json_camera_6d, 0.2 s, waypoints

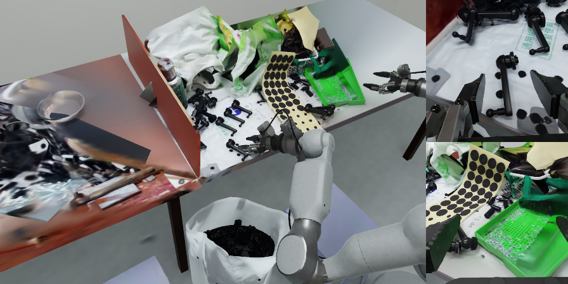R 607 -246 1362, -75 -27 60, 64 -54 55, 100. L 112 6 1258, -66 2 75, 61 -57 55, 49. Camera 972, 0 -69 -72
{"right": {"position": [0.607, -0.246, 1.362], "rotation": [-0.177, -0.798, -0.577, 0.637, -0.539, 0.550], "gripper": 0.100}, "left": {"position": [0.112, 0.006, 1.258], "rotation": [-0.439, -0.821, -0.365, 0.611, -0.571, 0.548], "gripper": 0.049}}

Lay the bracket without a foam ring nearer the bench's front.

{"right": {"position": [0.607, -0.246, 1.362], "rotation": [-0.177, -0.798, -0.577, 0.637, -0.539, 0.550], "gripper": 0.100}, "left": {"position": [0.117, -0.002, 1.246], "rotation": [-0.433, -0.822, -0.370, 0.613, -0.570, 0.548], "gripper": 0.050}}
